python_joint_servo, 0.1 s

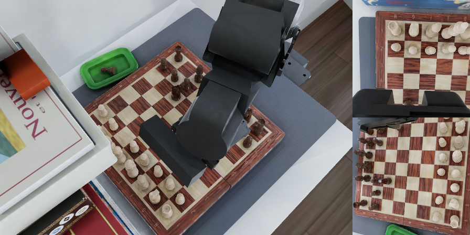R joints 21 86 60 -51 6 19, 250 92 60, 26 -1 -97, 1 -100 1, 9. Camera 438 209 573, -30 -34 -89, -75 66 -1
arm.servo_j([0.362, 1.497, 1.054, -0.885, 0.100, 0.340])
arm.gripper.move(0.009)

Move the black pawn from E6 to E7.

arm.servo_j([0.363, 1.483, 1.075, -0.901, 0.100, 0.341])
arm.gripper.move(0.005)
